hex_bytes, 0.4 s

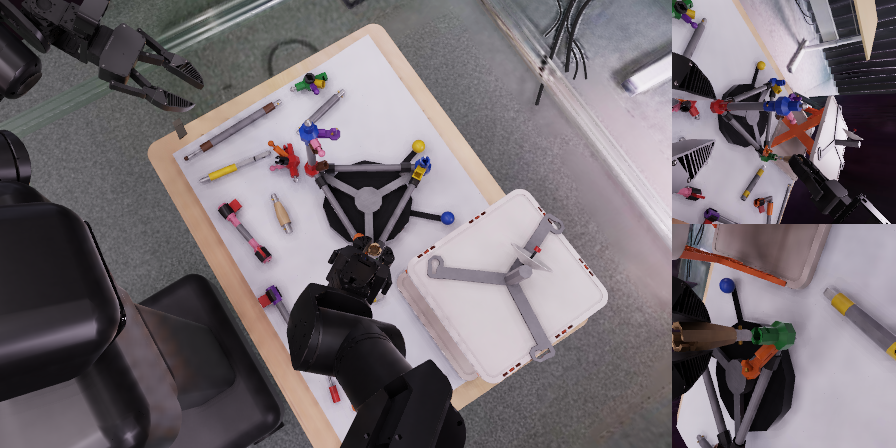R 68 947 198, 29 81 51, -87 0 49, 22. L -237 832 434, 84 45 -31, -34 0 -94, 34. Camera 1102, 0 97 25, 100 0 0

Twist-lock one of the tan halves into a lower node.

82A802836800800800FFF800800800800800800A29
